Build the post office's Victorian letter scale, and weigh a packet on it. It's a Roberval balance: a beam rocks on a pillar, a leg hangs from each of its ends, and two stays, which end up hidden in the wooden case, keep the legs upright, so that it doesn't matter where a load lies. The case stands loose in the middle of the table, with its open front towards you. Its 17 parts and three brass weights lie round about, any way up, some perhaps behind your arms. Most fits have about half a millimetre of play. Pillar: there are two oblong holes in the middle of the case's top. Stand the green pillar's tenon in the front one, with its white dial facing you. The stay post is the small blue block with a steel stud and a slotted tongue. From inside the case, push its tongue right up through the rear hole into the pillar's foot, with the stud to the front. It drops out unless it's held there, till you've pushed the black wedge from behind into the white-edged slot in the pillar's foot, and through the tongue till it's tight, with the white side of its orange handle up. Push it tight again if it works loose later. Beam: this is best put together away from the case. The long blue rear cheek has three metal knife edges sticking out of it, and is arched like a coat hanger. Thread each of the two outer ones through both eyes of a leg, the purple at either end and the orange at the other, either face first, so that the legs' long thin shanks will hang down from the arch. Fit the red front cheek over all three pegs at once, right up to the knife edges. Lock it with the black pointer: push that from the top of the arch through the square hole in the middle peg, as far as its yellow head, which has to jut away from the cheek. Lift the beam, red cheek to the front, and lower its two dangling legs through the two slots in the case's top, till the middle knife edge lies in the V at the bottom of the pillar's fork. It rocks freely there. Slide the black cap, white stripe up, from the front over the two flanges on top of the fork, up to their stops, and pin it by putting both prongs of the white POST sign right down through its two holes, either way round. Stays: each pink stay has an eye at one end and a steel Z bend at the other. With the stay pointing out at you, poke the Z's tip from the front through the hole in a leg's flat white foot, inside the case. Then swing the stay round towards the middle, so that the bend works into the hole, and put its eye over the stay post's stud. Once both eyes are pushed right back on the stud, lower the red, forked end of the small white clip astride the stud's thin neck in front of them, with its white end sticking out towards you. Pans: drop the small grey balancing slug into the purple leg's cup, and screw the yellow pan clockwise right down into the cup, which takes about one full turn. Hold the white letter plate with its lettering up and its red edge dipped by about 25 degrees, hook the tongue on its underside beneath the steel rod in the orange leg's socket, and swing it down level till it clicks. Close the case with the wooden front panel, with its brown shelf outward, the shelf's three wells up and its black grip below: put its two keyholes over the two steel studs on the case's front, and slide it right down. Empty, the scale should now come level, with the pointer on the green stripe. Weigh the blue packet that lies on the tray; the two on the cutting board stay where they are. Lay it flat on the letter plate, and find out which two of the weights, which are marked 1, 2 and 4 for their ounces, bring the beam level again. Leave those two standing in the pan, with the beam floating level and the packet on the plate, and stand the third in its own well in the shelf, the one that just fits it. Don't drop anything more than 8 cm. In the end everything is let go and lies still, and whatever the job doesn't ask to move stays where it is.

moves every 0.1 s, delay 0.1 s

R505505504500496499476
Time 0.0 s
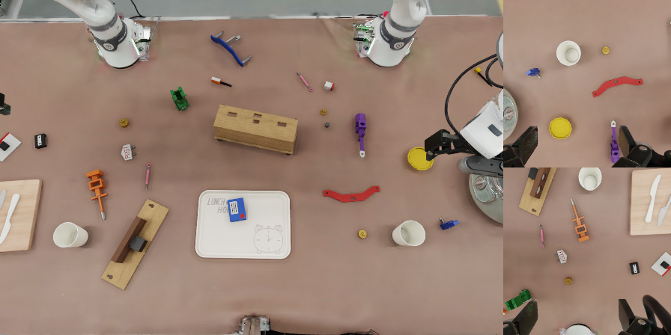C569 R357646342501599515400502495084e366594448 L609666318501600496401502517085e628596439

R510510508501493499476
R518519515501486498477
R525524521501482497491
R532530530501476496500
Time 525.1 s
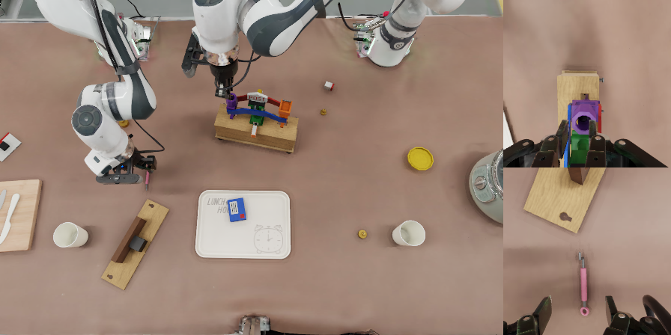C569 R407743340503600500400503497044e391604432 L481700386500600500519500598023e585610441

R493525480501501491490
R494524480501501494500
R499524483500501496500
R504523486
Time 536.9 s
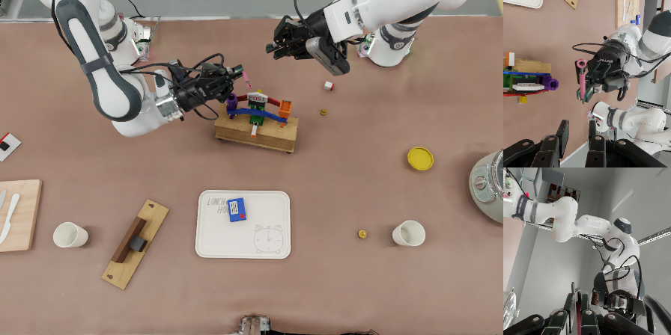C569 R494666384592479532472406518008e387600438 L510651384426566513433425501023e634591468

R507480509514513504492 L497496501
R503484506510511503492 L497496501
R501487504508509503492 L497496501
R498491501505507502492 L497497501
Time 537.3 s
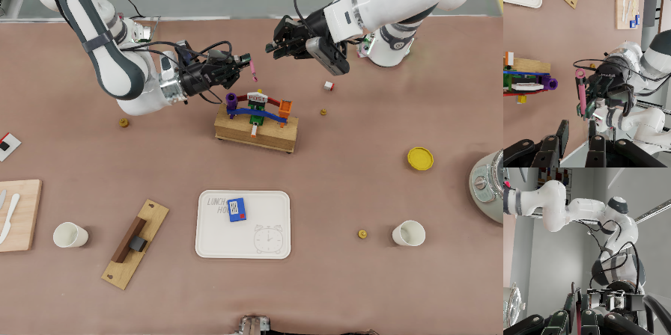C569 R499661388595477520475404507008e384596446 L510651384426566513434425501023e634591468

R496493499503506502492 L497497501
R495495497501505502492 L498497501
R495496497500505502492 L498497501
R495495497500504502492 L498498501
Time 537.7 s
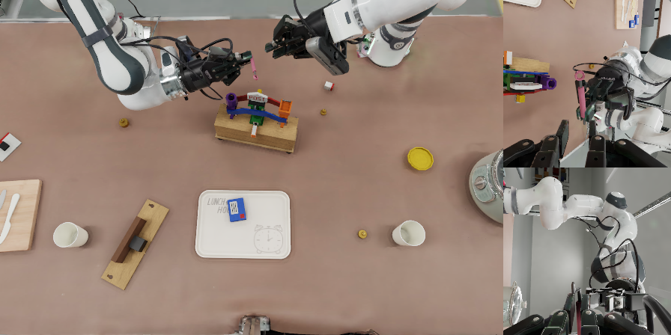C569 R499660388596476518475403505008e383595449 L510651384425565513434425500023e634591468

R495495497500504502492 L498498500
R495495497500504502492 L499498500
R495495497500504502492 L499498500
R495495497500504502492 L499498500
R495495497500504502492 L499498500
R495494498500504501492 L499498500
R496495500 L499498500
R498497501
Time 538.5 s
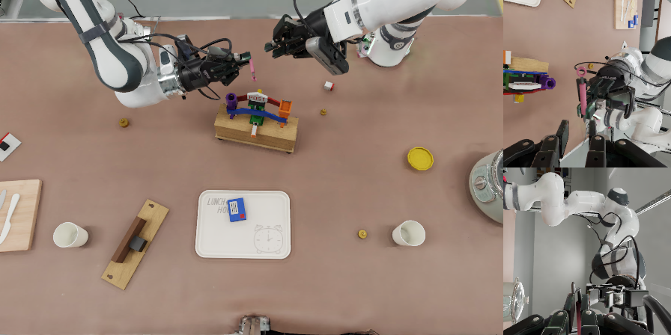C569 R498659387596478515477403506008e382594450 L509651385425565513435424500023e634591468

hold
hold
hold
hold
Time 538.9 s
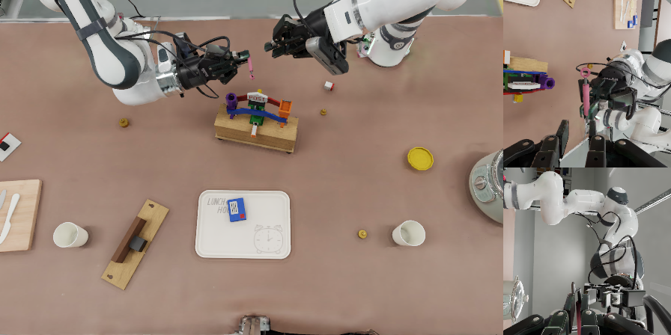C569 R498658388596478514477403506008e381594452 L509650385425565513435424499023e634591468

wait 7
R500501500
R500502500
R500502500
R500502500
hold
hold
hold
L496502494499499500500
L492505488499497501500
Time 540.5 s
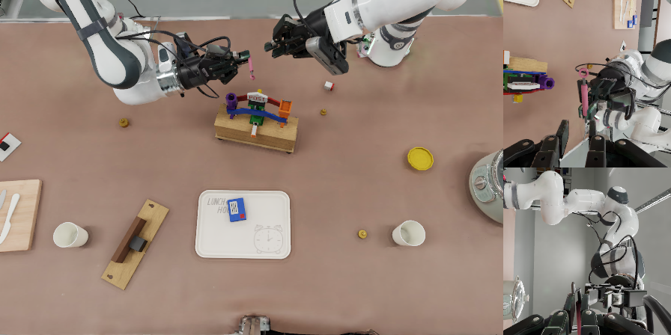C569 R498659388597478514477403505008e381594452 L509650384425564513435424500023e634591467

L488507482498496501500
L485511480498497501500
L486511483
L485512486
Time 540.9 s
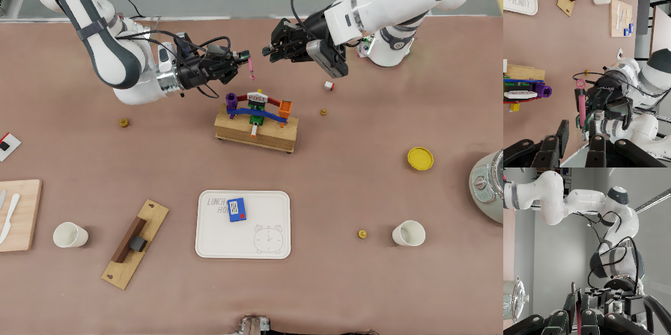C569 R498659388597478514477403505008e381594452 L508651381423563509437423499023e633591467

L484510489500499500500
L483508490
L484507492
L484507493
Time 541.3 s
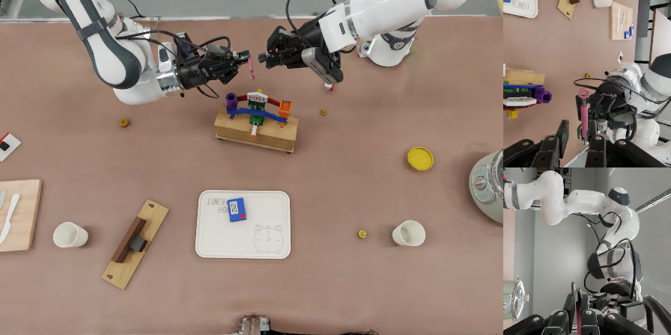C569 R498659388597478514477403506008e381594452 L505654379423563507437423498023e630591464

L484507494
L484507494
L486506495
L488504495
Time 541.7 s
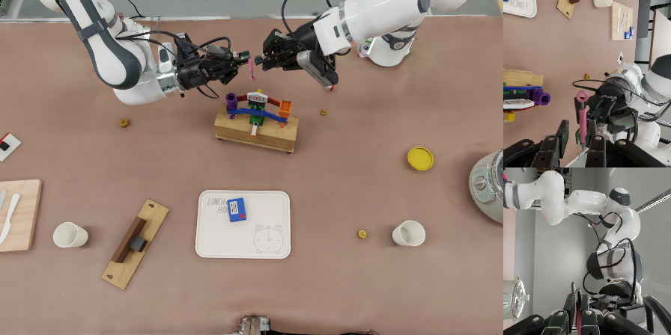C569 R498659388597478514477403506008e381594451 L503656379423563507437423498023e629591463

L490503495
L491502495
L492501495
L492501495
L492501495
L492502495
L492502495
L492502495
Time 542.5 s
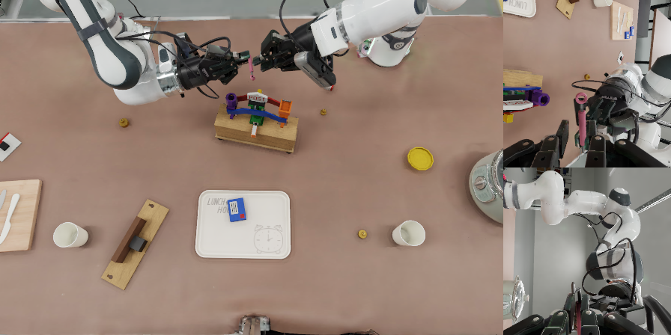C569 R498659388597478514477403506008e381594451 L502656379423563507437423498023e628591463

L494502495
L494501496
L495501496
L495501496
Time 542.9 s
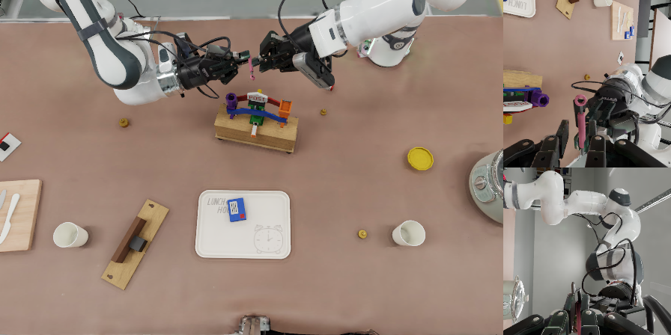C569 R498659388596478514477403506008e381594451 L501656378423563508437423498023e628591462

L495501497
L495501497
L495501497
L495501496
L495501496
L496501496
L497501497
L497501497
L498501498
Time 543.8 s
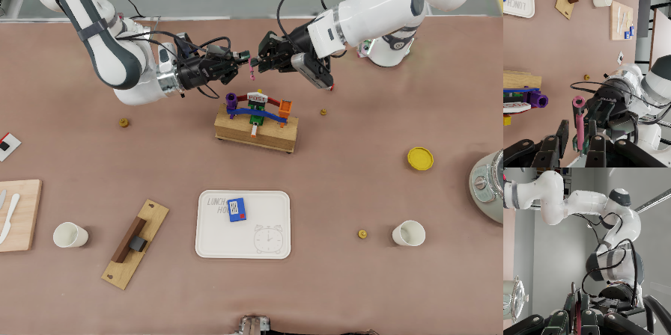C569 R498659388596478514477403506008e381594451 L501656378423563508437423499023e627591462

L498501498
L499501498
L499501498
L499501498
L499500498
L499500498
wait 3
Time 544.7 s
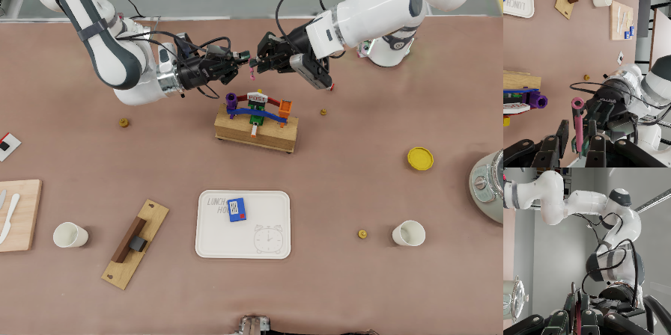C569 R498659388596478514477403506008e381594451 L500656378423563508437423499023e627591461

hold
hold
hold
L498502501
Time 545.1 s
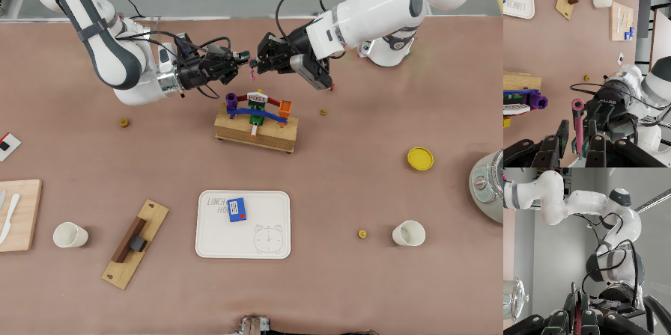C569 R498659388596478514477403506008e381594451 L500656377423563507437423498023e626591461

L496504501500501502500
L495505501
L495507501500501502500
L494508501500501502500
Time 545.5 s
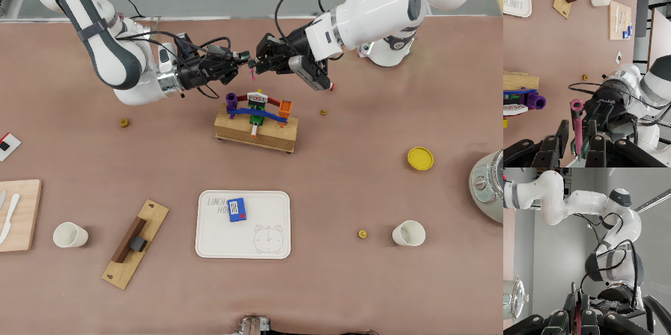C569 R498659388596478514477403506008e381594451 L499657378422562508438422499023e626591461

L495505501
L497503501
L498501501
hold
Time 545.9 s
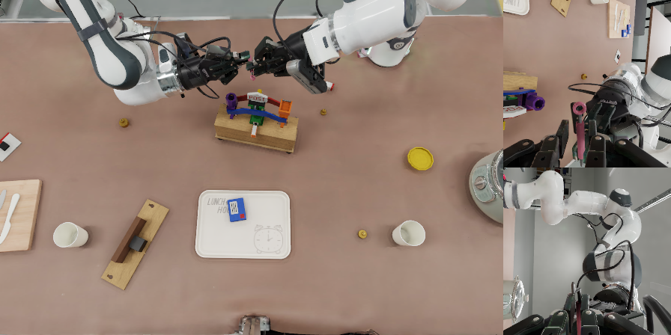C569 R498659388596478514477403506008e381594451 L498659378421561509439421499023e625591460

hold
hold
hold
hold
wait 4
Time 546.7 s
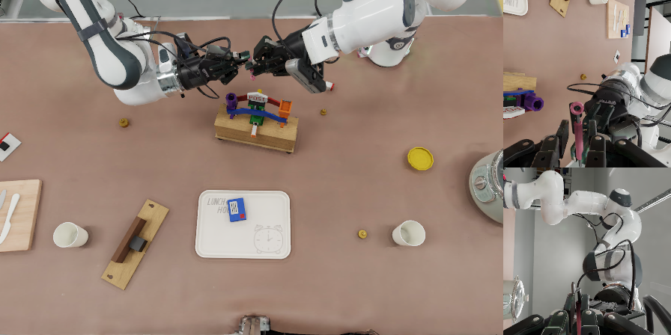C569 R498659388596478514477403506008e381594451 L498659378421561509439421499023e625591460

hold
L502500500
L502500500
hold
hold
hold
hold
hold
hold
L501501501
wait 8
L501500501500500500477
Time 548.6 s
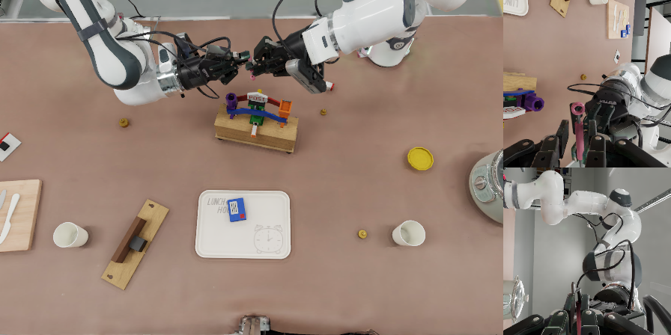C569 R498659388596478514477403506008e381594451 L498659378421561509439421499023e625591460

L501499501500500500477
L501499501500500501478
L501499501500500500492
L501499501500500500492
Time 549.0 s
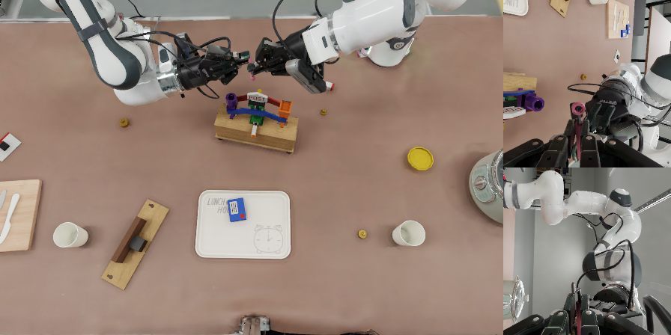C569 R498659388596478514477403506008e381594451 L498659378421561509439421499008e625591460

L501499501500500500493
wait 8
R500500500500500500514
R500500500500500500512
R500500500500500500512
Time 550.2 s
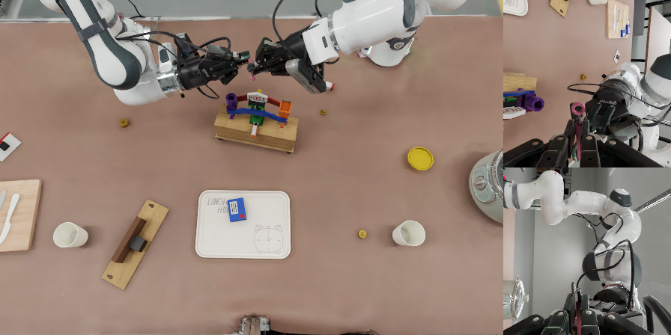C569 R498659388596478514477403506016e381594451 L498659378421561509439421499008e625591460

hold
hold
hold
hold
hold
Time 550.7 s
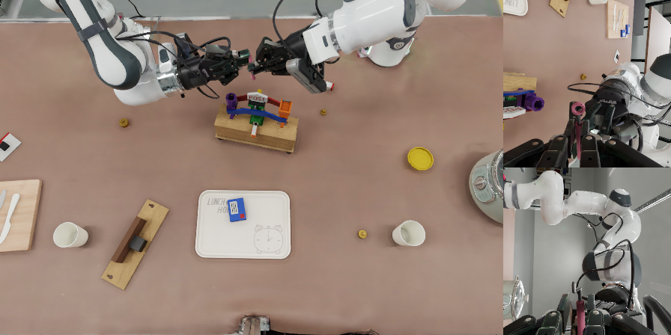C569 R498659388596478514477403506020e381594451 L498659378421560509439421500008e625591460

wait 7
R491502498
R482504497
R472507496
R465509498
R464507501498496502500
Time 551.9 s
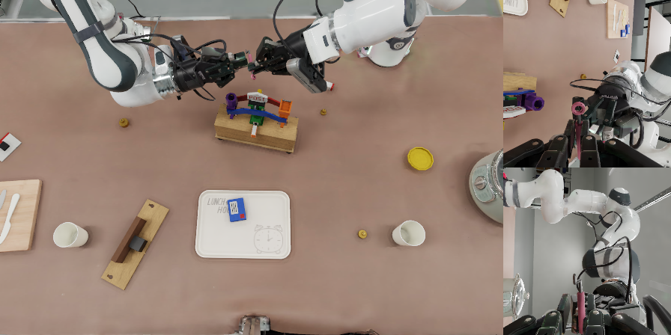C569 R495660386597477513477403506020e381594451 L498659378421560509439421499008e625591460

R467504504495493504500
R470499506491488506500
R472494507488485508500
R472490507485481509500
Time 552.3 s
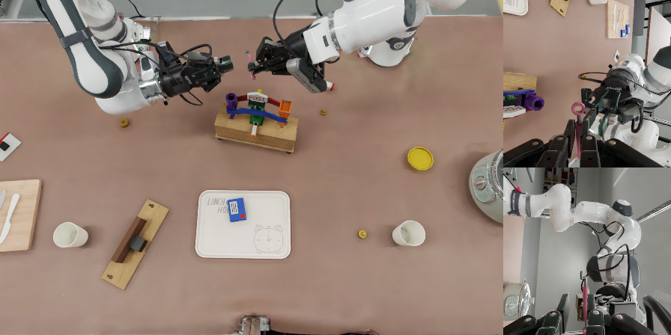C569 R485663386596482522480402509020e379594450 L498659378421560509439421499008e625591460

R471488506483478510500
R471488506482476510500
R471489505482475510500
R472492504482474510500
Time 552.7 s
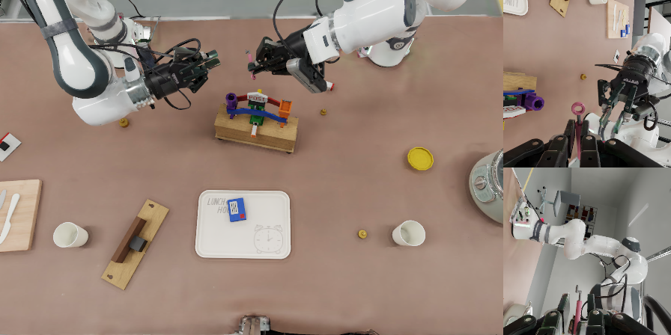C569 R477660389590497544486404523020e377594449 L498659378421560509439421499008e625591460

R474496503482473509500
R475500501482472508500
R476502500483471506500
R476503499483470505500
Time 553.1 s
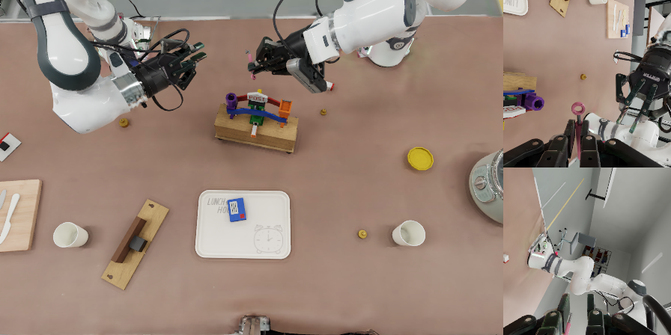C569 R468656392574515565486408537020e377595446 L498659378421560509439421499008e625591460

R476504498483469504500
R477504497483469503500
R480504498483468502500
R483504499484468501500
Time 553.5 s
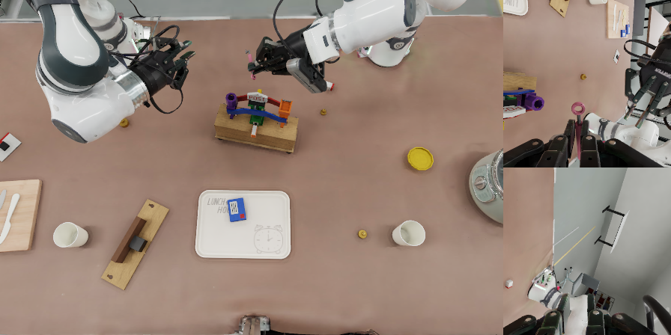C569 R461656394552531580478414547020e381598439 L498659378421560509439421499008e625591460

R484504500484467500500
R486505499486468500500
R487505498487470500500
R489504497489473499500
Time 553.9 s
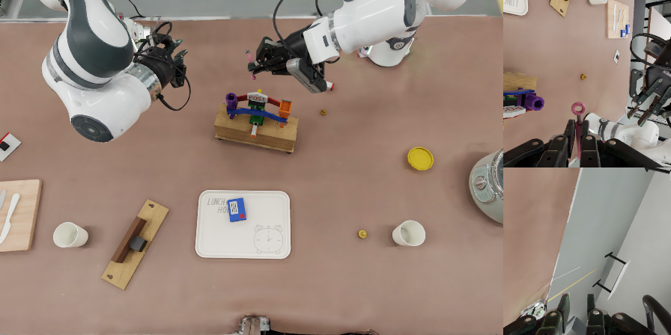C569 R455657395522546586462422551020e387602434 L498659378421560509439421499008e625591460

R490504497491475499500
R491504497493478499500
R492503497494481499500
R494503497495485499500
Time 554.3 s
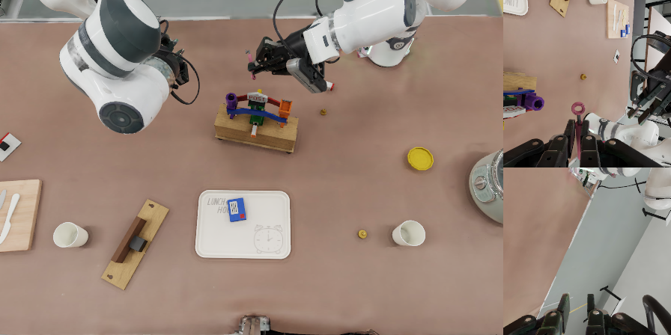C569 R452658396504553585452427548020e391604432 L498659378421560509439421499008e625591460

R495503497496488499500
R496502497498492499500
R497501497499494499500
R497501497500495499500
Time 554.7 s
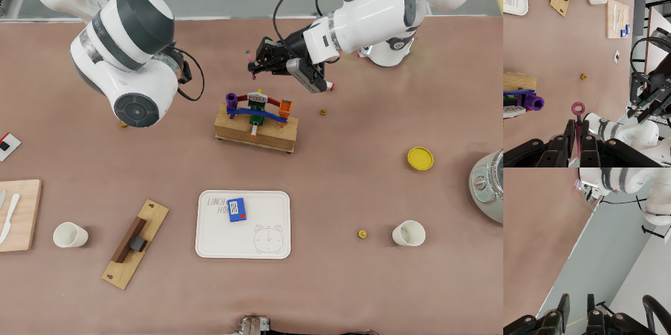C569 R452658396498555583448428547020e393605431 L498659378421560509439421499008e625591460

R497502497500496499500
R497502497500496500500
R497502497500496500500
R497502498500497500500
R497501498500497499500
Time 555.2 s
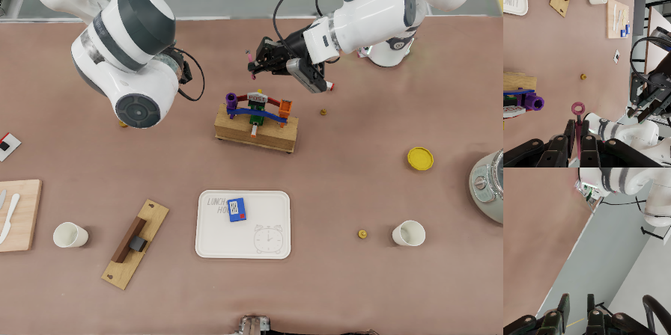C569 R452658395497555583448428546020e393606431 L498659378421560509439421499008e625591460

R497501498500497499500
R497501498500497499500
R497501498500497499500
R497501498500497499500
R497501498500497499500
R498501498
R499501498
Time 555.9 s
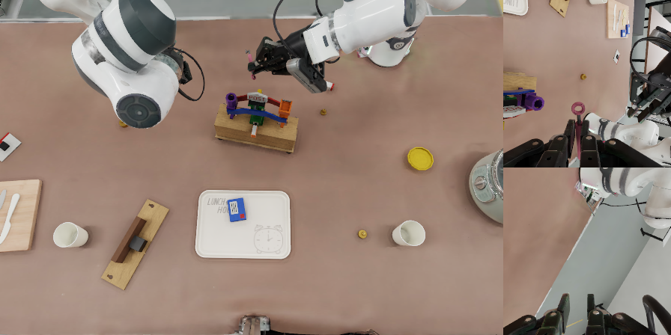C569 R451658395497555583447428545020e393606431 L498659378421560509439421499008e625591460

R499500498
R499500498
R498500498
R498500499
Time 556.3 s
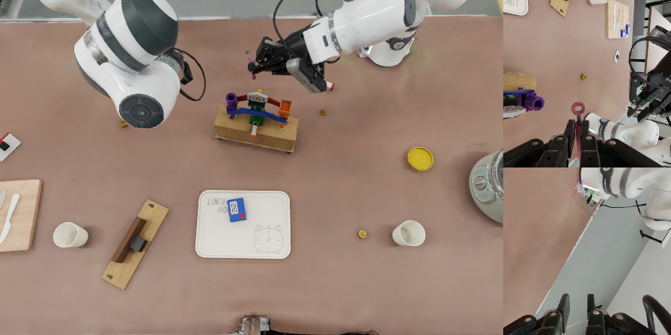C569 R451658395496555583446428545020e393606430 L498659378421561509439421499008e625591460

R498500499
hold
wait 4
L499502500e499500499
L499506504501501498492e498500498
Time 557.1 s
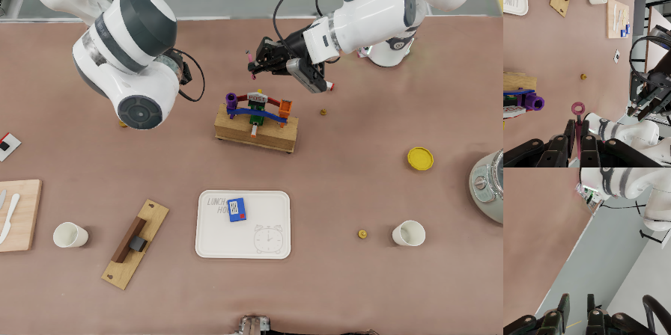C569 R451658395496555583446428545020e393606430 L498659378421561509439421499008e625591460

L498513509501502496492e497500497
L497522515502503493492e495501496
L496532521502505491492e493501495
L496541527502506488492e491501494
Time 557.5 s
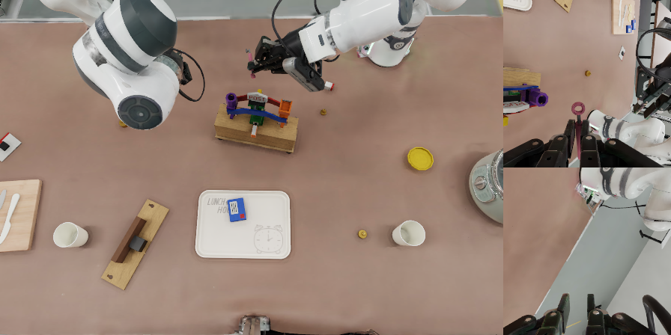C569 R451658395496555583446428544020e393606430 L498662382425565512435424500008e624591459

L498549531502507485492e489502493
L500555536502507483492e488502493
L502559540501508481492e487502494
L506563543500509479492e485503494
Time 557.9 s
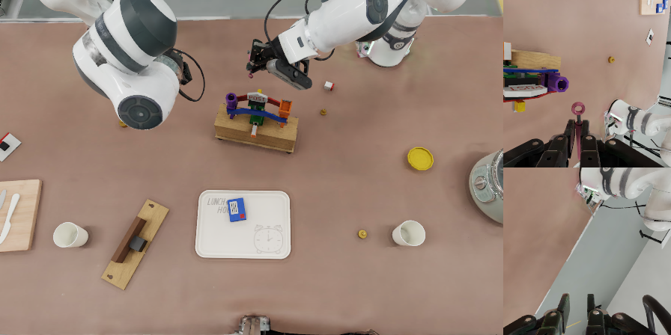C569 R451658395496555583446428544020e393606430 L497675391436575518424435504008e621592458

L510565545498510477492e484503495
L514567546497511476492e482503496
L518568546495511475492e480504497
L521568546493512474492e479504499
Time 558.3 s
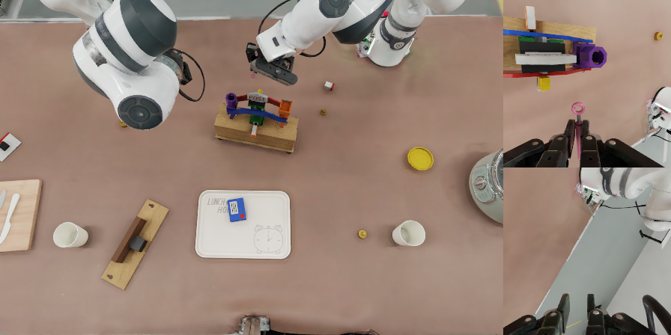C569 R451658395496555583446428544020e393606430 L500694404460589521411456514008e617593457

L524567545490513474492e477505501
L527564542488514474492e476505504
L530561539486514475492e475506508
L532557533483515475492e474506511
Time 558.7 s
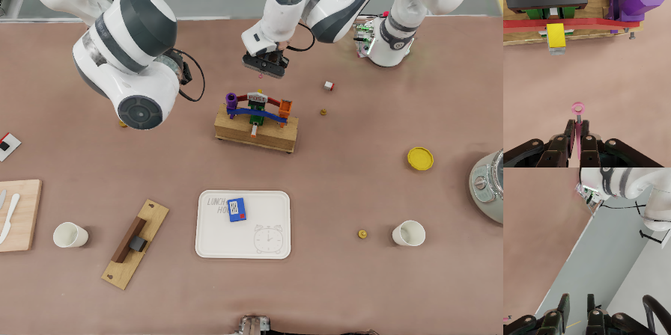C569 R451658395496555583446428544020e393606430 L508714417489599513406486530008e610594457

L533552528480516477492e474507515
L532547523478517478492e475507517
L530542517477517481492e476507519
L527537513476518483492e477508521
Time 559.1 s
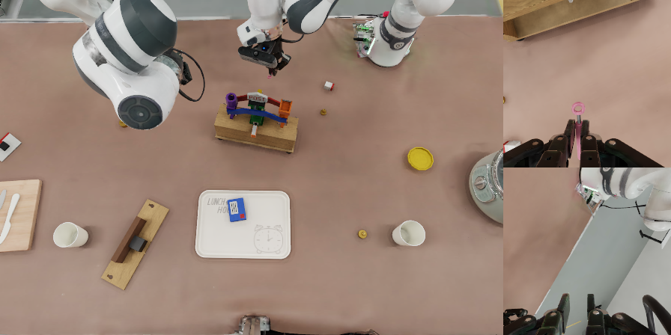C569 R451658395496555583446428545020e393606430 L517728425515598490412518544008e602596462

L523531509475520486492e479508523
L519526506474521488492e481508526
L514520506473522490492e483509528
L508516506474523493492e485509530
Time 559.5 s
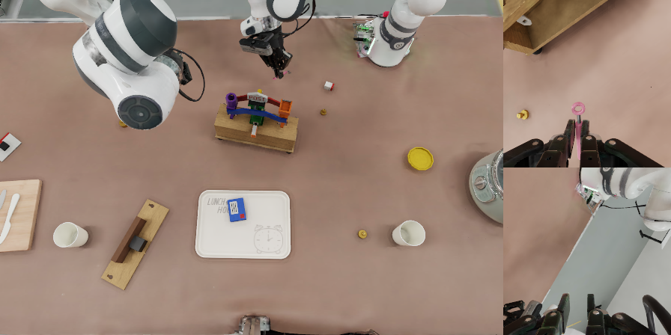C569 R451658395496555583446428545020e393606430 L523737427523586454429547552008e596599470

L503512506475524495492e487509532
L498509507476525497492e489509533
L495506509477525499492e492509534
L491504512479525500492e494509534
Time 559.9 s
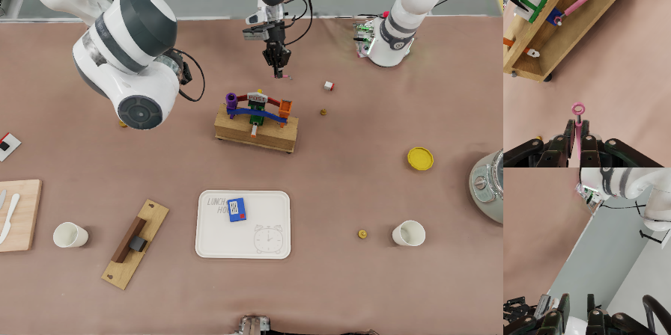C569 R451658395496555583446428545020e393606430 L522739428511570430441562553008e592601478

L489502514480525501492e496509534
L487501516482525502492e499509533
L487501518484524502492e501509531
L488501520486523502492e503508530
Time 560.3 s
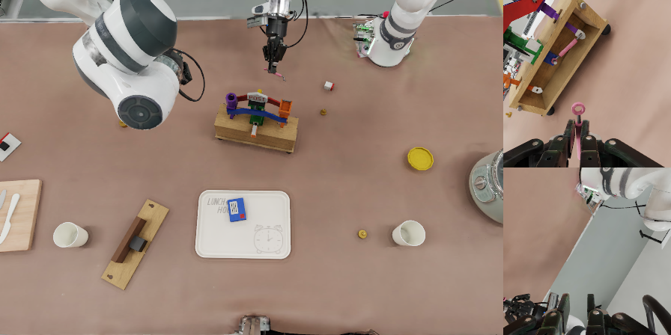C569 R451658395496555583446428545020e393606430 L515738433487553416453571552008e591604488

L489500521488522502492e504508528
L490500521490521502492e506507526
L493501521491519502492e506506523
L496502519493517501492e506505520
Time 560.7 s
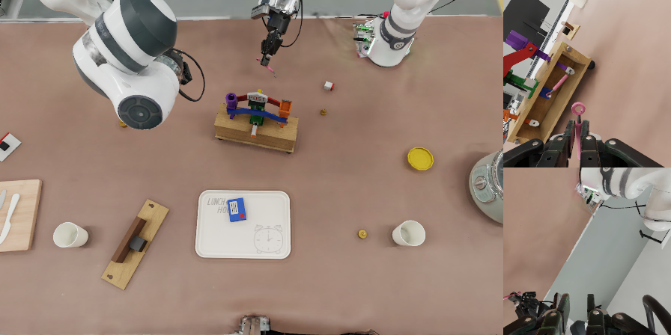C569 R451658395496555583446428545020e393606430 L508736440464541416461575553008e592606496

L499503516494514500492e506505518
L501504512495511500492e505504515
L504504508496508499492e504503511
L506505504498505499492e503502508
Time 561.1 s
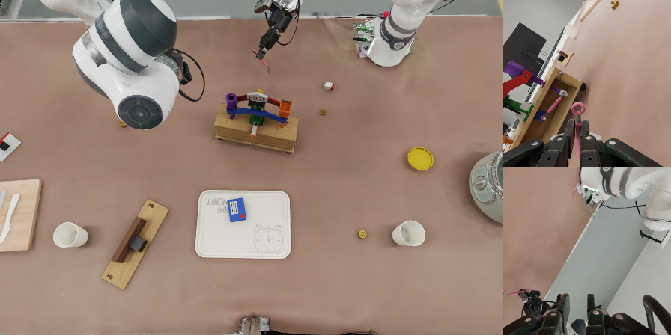C569 R451658395496555583446428545020e393606430 L504735446450534421467577554008e594607500

L509505500499503498492e503501505
L510505497
L512506496500500497492
L512507496500500497492
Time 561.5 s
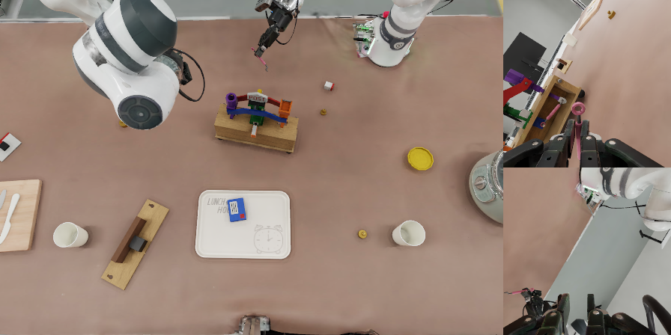C569 R451658395496555583446428545020e393606430 L503734448446532422467578554008e594608502

L512508497500500497492
L512508497500500497492
L512508497500500497492
L512508497500500497492
L512508497500500497492
L511507498500500497492
